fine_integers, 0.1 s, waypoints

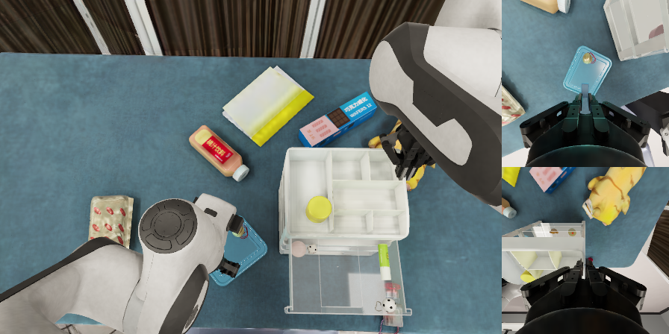R 445 -267 241, -35 -2 -94, 7 -100 0, 5. L 273 71 93, 0 -6 -100, -34 -94 5, 12. Camera 184 -22 852, 37 4 -93, 9 -100 -1
44465,-26718,24103,30815,1101,-5546,497,27284,7053,9260,30403,-5296,163,1234

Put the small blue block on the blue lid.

44425,-26729,24071,30783,1190,-5488,0,28331,8757,7660,30913,-4284,609,0
